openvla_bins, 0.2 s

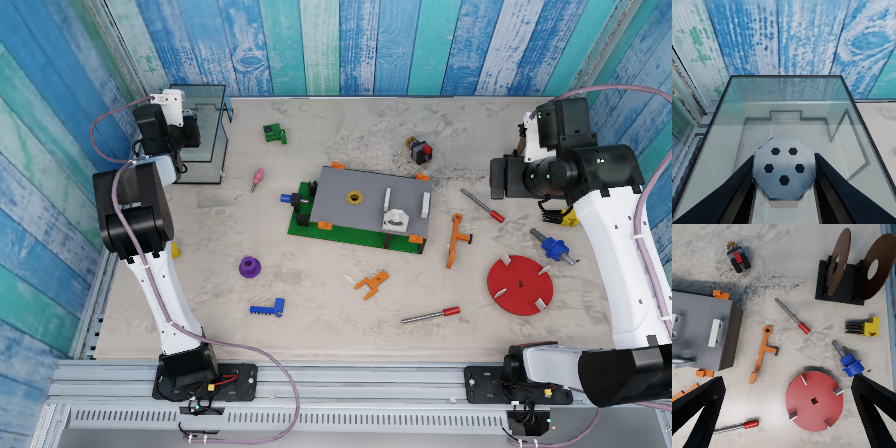R 325 -76 815, 3 -4 100, 100 1 -3, 91. L -365 -257 1118, 3 -62 79, 100 0 -4, 37. Camera 949, -2 -49 -87

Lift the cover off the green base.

128 128 128 128 128 128 255 127 127 128 129 130 126 0
